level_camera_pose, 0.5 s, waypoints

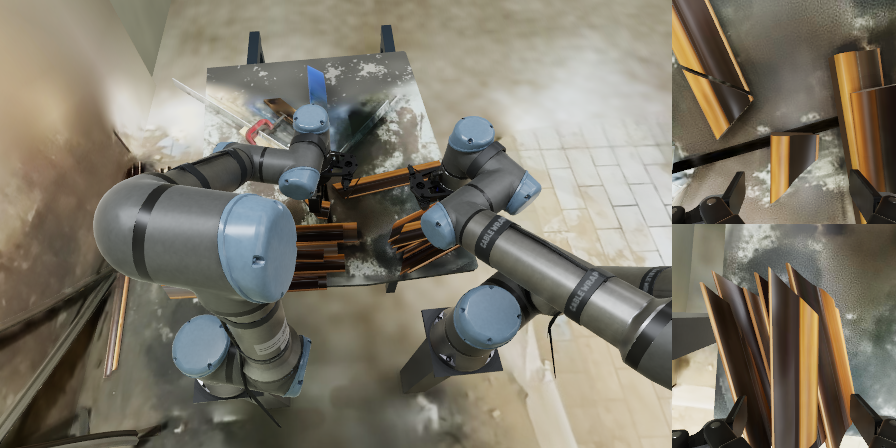R 240 886 499, 0 100 0, -25 0 97, 87. L -65 934 585, 0 100 0, -14 0 -99, 87. Camera 1003, -2 88 48, 100 2 0
R560721375500600500475500597087 L484733396500600500486500401087

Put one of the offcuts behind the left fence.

L485734396500600499485500401087
